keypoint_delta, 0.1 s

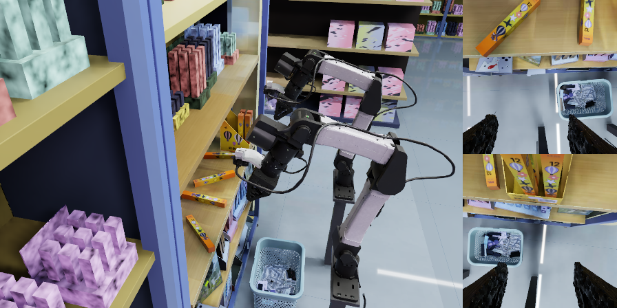R 175 629 1298, -44 89 5, 16 2 99, 57. L 58 625 811, -44 89 14, 29 0 96, 57. Camera 783, 0 53 85, 100 0 0

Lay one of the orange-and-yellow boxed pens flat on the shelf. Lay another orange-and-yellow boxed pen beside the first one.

R490504477478486505470484497 L492509521467481502473481510
